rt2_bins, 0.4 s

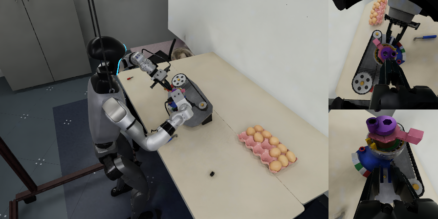R 338 -52 127, 32 83 -46, 88 -8 46, 20. L 297 12 186, 55 -53 -65, -83 -29 -47, 0. Camera -68 -805 863, 28 68 -67, 93 -38 0

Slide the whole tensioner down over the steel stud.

0 128 128 128 128 128 128 255 132 128 122 117 124 138 255
